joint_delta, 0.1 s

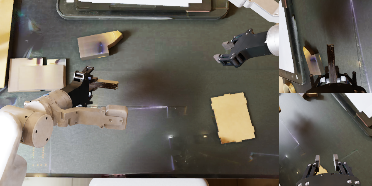R joints 102 62 -117 -101 80 41 25, 440 -160 156, 19 50 -85, 82 -55 -14, 32. L joints 6 27 13 -125 54 13 -70, 387 144 80, 54 -33 -78, -80 9 -59, 14. Camera 151 15 856, 27 2 -96, 1 -100 -2

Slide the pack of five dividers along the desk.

R489572498458499459447501 L465570490518427544466486
